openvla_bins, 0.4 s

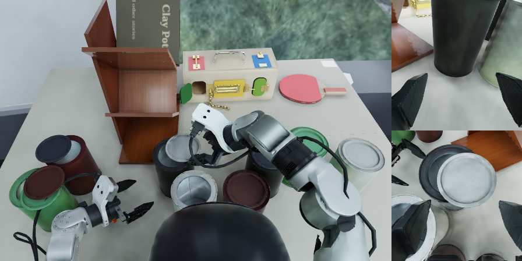R 8 43 633, -63 26 73, 43 -67 61, 80. L -135 154 666, 77 -29 56, 62 50 -60, 81. Camera 674, -3 -65 -76

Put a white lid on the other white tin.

126 130 134 128 128 129 255 128 128 128 128 128 128 255
